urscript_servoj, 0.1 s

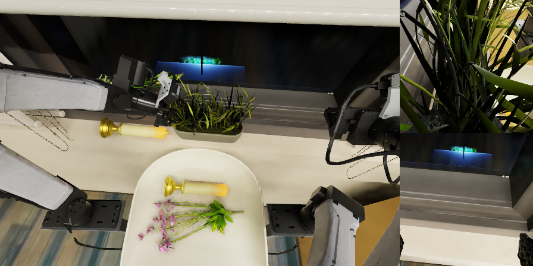R joints -42 28 45 -58 -35 -27, 190 -349 240, 84 1 -54, 1 -100 -1, 94. L joints -26 93 47 1 60 40, 253 21 146, -8 -93 -35, -100 8 1, 31. Camera -79 -23 573, 54 2 -84, 2 -100 -1
servoj([-0.7356, 0.4923, 0.7826, -1.0058, -0.6150, -0.4653]) # right
rq_move(0) # right
servoj([-0.4561, 1.6154, 0.8124, 0.0169, 1.0514, 0.7065]) # left
rq_move(170) # left

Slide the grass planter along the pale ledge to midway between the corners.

servoj([-0.4484, 1.6617, 0.8241, 0.0025, 1.0443, 0.7391]) # left
rq_move(255) # left
